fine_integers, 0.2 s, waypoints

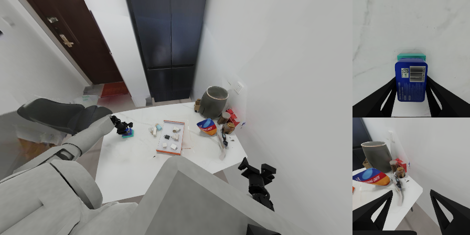R 444 -245 314, 94 -1 -34, 0 -100 2, 89. L 260 697 58, 11 -12 -99, -75 -66 0, 56. Base. Head 31 55. Camera 121 80 909, 50 29 -81, 51 -86 2
44354,-24486,31382,25632,132,17941,8920,26005,69739,5850,27892,-12705,2324,5603,0,0,0,5461,9521

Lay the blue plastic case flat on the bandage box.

44367,-24473,31457,25648,130,17917,8924,26039,69752,5840,27873,-12737,2290,5244,0,0,5,5458,9530
